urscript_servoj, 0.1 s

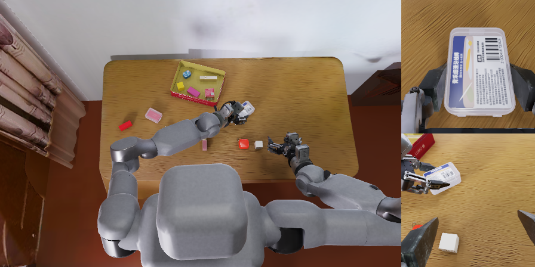R joints -34 -8 -52 128 77 12 24, 376 -333 153, 75 15 -65, 20 -98 0, 87. L joints 14 -82 55 -68 -54 21 -10, 542 -215 23, 47 -61 -64, -80 -60 0, 61. Camera -11 1 1405, 31 0 -95, -2 -100 0
servoj([-0.5909, -0.1475, -0.9018, 2.2313, 1.3515, 0.2015, 0.4195]) # right
rq_move(4) # right
servoj([0.2384, -1.4332, 0.9661, -1.1848, -0.9488, 0.3689, -0.1774]) # left
rq_move(78) # left

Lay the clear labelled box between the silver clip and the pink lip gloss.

rq_move(1) # right
servoj([0.2307, -1.4062, 0.9443, -1.2627, -0.9778, 0.4260, -0.2157]) # left
rq_move(137) # left
